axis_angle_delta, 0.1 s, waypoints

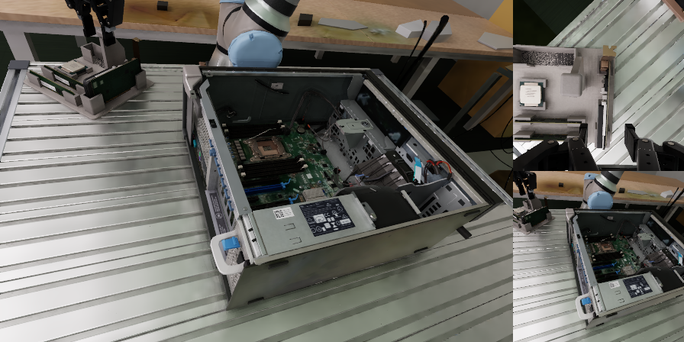R 97 -336 165, 0 0 -100, 71 71 0, 45. Camera 747 -278 470, -58 36 -73, 32 93 20

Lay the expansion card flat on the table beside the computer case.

position: 0.1 -0.1 -6.4; rotation: -0.96 -0.21 0.16 0.4; gripper: 4.5
